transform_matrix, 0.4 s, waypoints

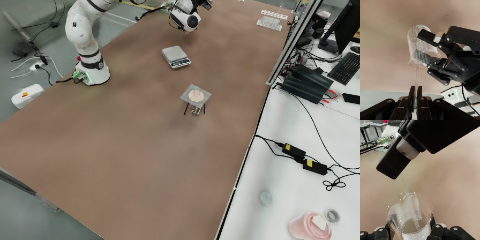R 264 183 67, -42 70 -58, 86 52 1, 53. L 243 195 159, -44 -62 -65, 70 -69 18, 6. Camera 854 -1153 880, -23 54 -81, 89 46 6
right matrix: -0.305 0.857 -0.416 0.264 0.499 0.516 0.697 0.183 0.811 0.005 -0.585 0.067; gripper: 0.053
left matrix: 0.566 0.699 -0.438 0.243 0.377 -0.691 -0.616 0.195 -0.733 0.183 -0.655 0.159; gripper: 0.006

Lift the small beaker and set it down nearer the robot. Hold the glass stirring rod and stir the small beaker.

right matrix: -0.304 0.853 -0.424 0.260 0.502 0.522 0.690 0.179 0.810 -0.003 -0.587 0.098; gripper: 0.013
left matrix: 0.515 0.678 -0.525 0.248 0.302 -0.716 -0.629 0.195 -0.802 0.166 -0.574 0.192; gripper: 0.000
